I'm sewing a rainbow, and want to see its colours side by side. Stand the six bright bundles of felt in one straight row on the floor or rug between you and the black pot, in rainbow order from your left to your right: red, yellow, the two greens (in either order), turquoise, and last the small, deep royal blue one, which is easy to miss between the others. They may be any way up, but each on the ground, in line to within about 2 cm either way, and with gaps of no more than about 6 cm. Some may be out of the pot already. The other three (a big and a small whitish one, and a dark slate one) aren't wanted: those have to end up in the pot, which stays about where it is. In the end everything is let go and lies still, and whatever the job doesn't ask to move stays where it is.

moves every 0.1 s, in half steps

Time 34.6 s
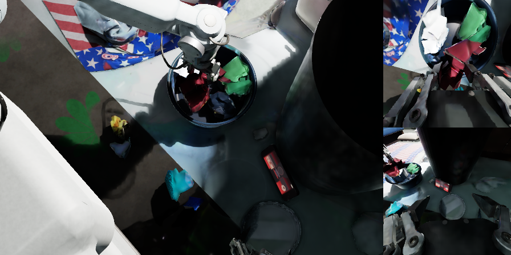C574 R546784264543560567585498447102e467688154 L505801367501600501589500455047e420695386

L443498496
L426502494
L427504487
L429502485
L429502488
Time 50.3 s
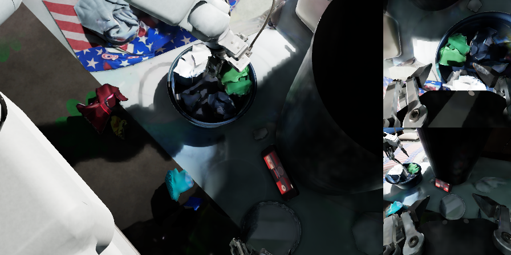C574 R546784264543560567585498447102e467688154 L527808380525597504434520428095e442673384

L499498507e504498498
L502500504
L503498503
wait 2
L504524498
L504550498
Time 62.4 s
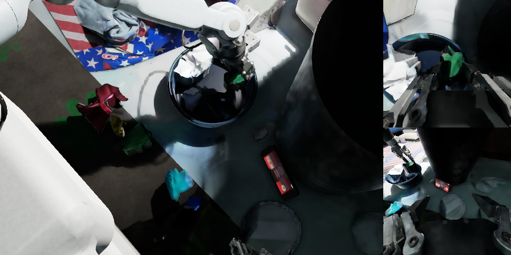C574 R546784264543560567585498447102e467688154 L534810373523597496574480436046e438693379

L508408491
L507442493
L508476491
L501498493
hold
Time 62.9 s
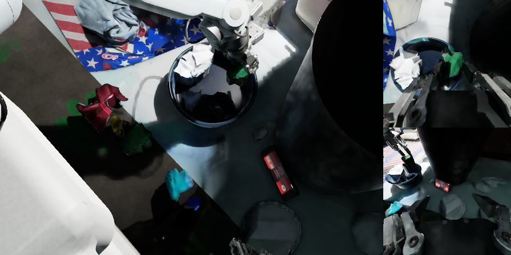C574 R546784264543560567585498447102e467688154 L535800373524597496574479436046e435689383

L501500496
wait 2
L479500478499496499490
L459500459499490499490
L443502444499490501490
L447500437500490500490
L450498439499490499490
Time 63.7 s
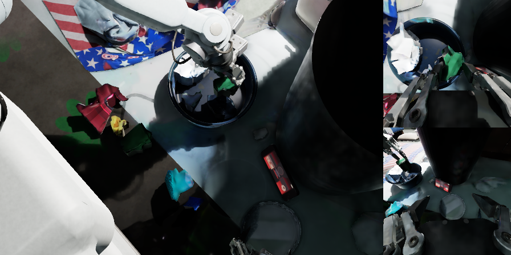C574 R546784264543560567585498447102e467688154 L525800363525597499580479444046e427690386

L447500439497490500490
L447500445497490500490
L447498442497490500490
L446498444500488500490
L447500442500490500490
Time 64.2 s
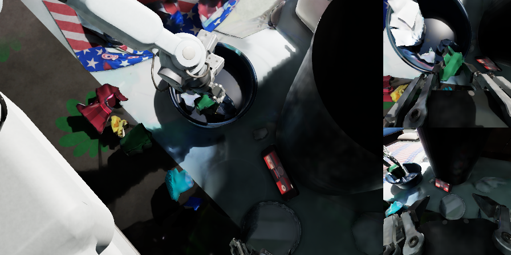C574 R546784264543560567585498447102e467688154 L512800351525597502586479454046e419693387

L446502441497490500490
L443500447499490501490e467522497
L443500447500490500490
L447500442499490499490
L447502445497488500490
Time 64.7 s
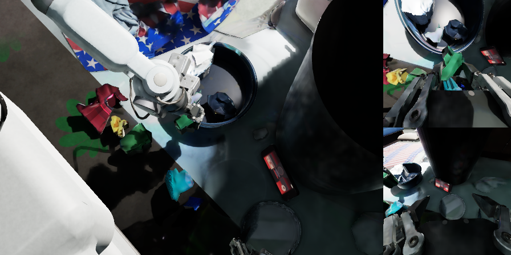C574 R546784264543560567585498447102e467688154 L499800339525597504591478464046e412698386

L444504445499488501490
L446508447500488500490
L444510445499486501490
L445518448499484501490
L447522448499484499490
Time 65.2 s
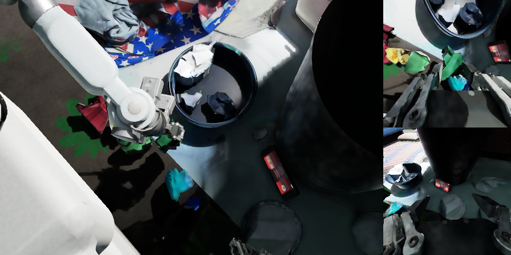C574 R546784264543560567585498447102e467688154 L486803327524597508595478477046e408704383

L450534448499490501490e469550468
L454540449499496501490e465554462
L463552460
L469560471
L481568485e470542461
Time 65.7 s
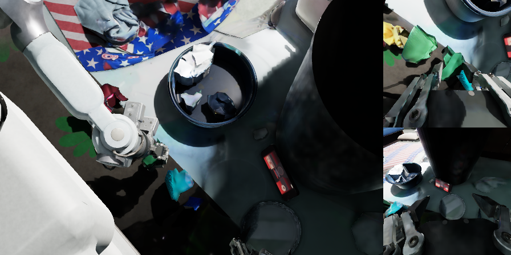C574 R546784264543560567585498447102e467688154 L477815318524597508596478480046e402715376

L487572491e468544459
L493558496
L499542501
L503520503500498500524
L499508501500498500524e488510489
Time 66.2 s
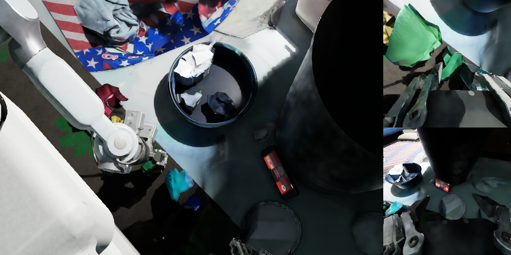C574 R546784264543560567585498447102e467688154 L476825317523597508596479481055e398721370

L503500500500500500521e488508492
L499502499500500500507
hold
hold
hold
